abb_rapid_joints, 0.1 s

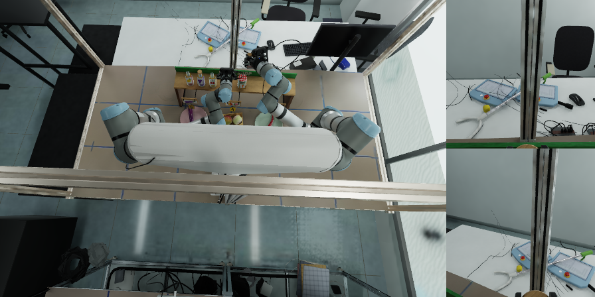R joints 51 -46 111 -69 83 40, 663 -96 544, 83 36 -43, 39 -92 0, 31. L joints -34 -141 -95 -104 -56 -61, 669 36 383, 90 -3 -43, -4 -100 0, 31. Camera -233 23 1540, 29 2 -96, 4 -100 -1
T_ROB_R: MoveAbsJ [50.5,-45.5,111.4,-69.3,83.4,40.0], vmax, fine, tool0;
T_ROB_R: g_MoveTo 31.5;
T_ROB_L: MoveAbsJ [-34.4,-141.0,-95.0,-103.9,-55.7,-60.5], vmax, fine, tool0;
T_ROB_L: g_MoveTo 31.4;

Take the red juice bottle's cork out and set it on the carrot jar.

T_ROB_R: g_MoveTo 17.7;
T_ROB_L: MoveAbsJ [-33.7,-140.3,-93.9,-105.4,-55.1,-60.8], vmax, fine, tool0;
T_ROB_L: g_MoveTo 18.1;
